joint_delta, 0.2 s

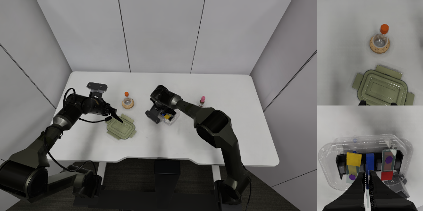R joints 48 122 -98 -17 64 -91, 350 -16 100, 26 -9 -96, 57 82 8, 2. L joints -11 65 -50 2 47 -2, 282 242 209, 48 -10 -87, -21 -98 -1, 23. Camera -162 -14 910, 56 3 -83, 5 -100 0

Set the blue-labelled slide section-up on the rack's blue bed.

R500498490504511496498 L500500500500500500499
